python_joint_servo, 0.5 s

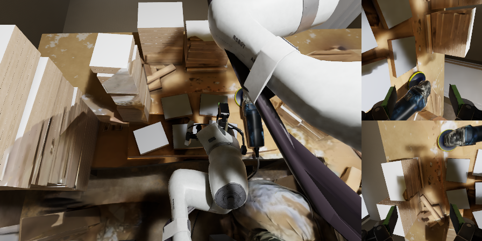R joints 11 4 0 -100 -12 122 113, 661 -224 393, 34 -13 -93, -93 10 -36, 88. L joints 60 -66 -112 -117 -69 175 -99, 505 -194 163, 82 -13 -56, 56 -7 83, 86. Camera 217 -28 822, 38 -4 -92, -5 -100 2
right.servo_j([0.184, 0.069, -0.004, -1.739, -0.206, 2.124, 1.968])
right.gripper.move(0.088)
left.servo_j([1.051, -1.159, -1.960, -2.048, -1.206, 3.061, -1.723])
left.gripper.move(0.086)

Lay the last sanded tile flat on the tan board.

left.servo_j([1.022, -1.158, -1.925, -2.065, -1.186, 3.041, -1.723])
left.gripper.move(0.087)
